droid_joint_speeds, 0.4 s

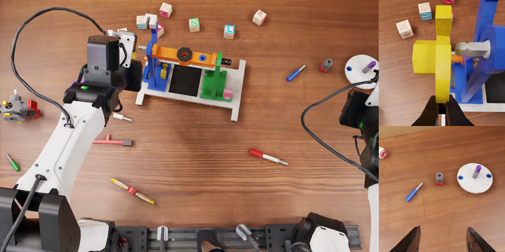R joints -18 55 49 -32 -2 -1, 301 -340 237, 76 -21 -62, -27 -96 -1, 40. L joints -9 88 62 -20 2 2, 422 185 170, 68 -14 -72, -20 -98 0, 8. Camera 37 35 886, 30 0 -95, -1 -100 -1

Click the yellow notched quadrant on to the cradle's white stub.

[0.00, 0.02, 0.03, -0.03, 0.01, 0.00, 0.59, 0.00, 0.00, 0.00, 0.00, 0.00, 0.00, 1.00]
